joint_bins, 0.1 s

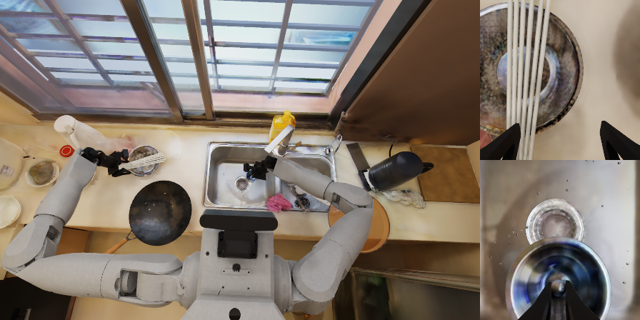R joints -58 -43 96 88 -27 -29 40, 508 -80 -47, -6 40 -91, 100 0 -6, 12. L joints 16 87 -39 -84 32 6 66, 466 579 133, 10 -45 -89, -92 -37 9, 68. Camera 76 2 1281, 37 0 -93, 4 -100 1

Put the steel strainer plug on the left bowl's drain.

129 131 129 124 132 132 133 0 131 125 129 128 124 129 128 196
